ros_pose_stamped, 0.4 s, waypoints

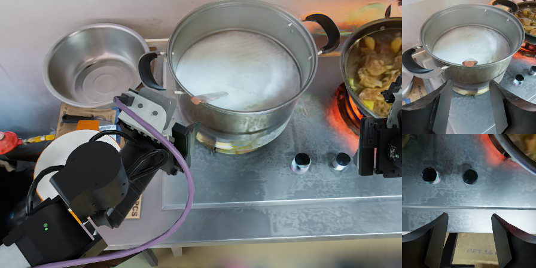R 253 -335 179, 64 1 -77, 1 -100 0, 59. L 265 27 324, 85 -52 -6, -52 -85 -1, 51. Camera -30 3 803, 49 -1 -87, -4 -100 -1
right_pose: {position: {x: 0.2526, y: -0.3352, z: 0.1789}, orientation: {x: -0.941, y: -0.005, z: -0.338, w: 0.003}}
right_gripper: {position: 0.0594}
left_pose: {position: {x: 0.2652, y: 0.0273, z: 0.3242}, orientation: {x: 0.698, y: -0.202, z: 0.662, w: 0.181}}
left_gripper: {position: 0.0506}

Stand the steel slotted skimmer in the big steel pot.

finished: true
